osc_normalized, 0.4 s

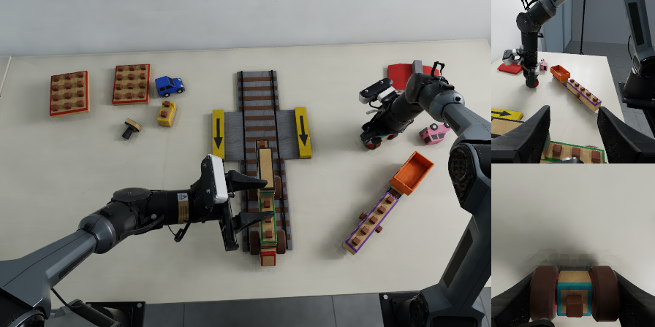R 437 -311 26, 15 8 -99, 49 -87 0, 75. L 200 -1 208, 15 -96 -25, -99 -15 0, 55. Camera -25 34 827, 43 -1 -90, -3 -100 0

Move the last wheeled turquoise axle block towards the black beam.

[-0.001, 0.064, 0.221, 0.001, 0.001, -0.048, 0.31, 0.000, 0.000, 0.000, 0.000, 0.000, 0.000, -0.12]
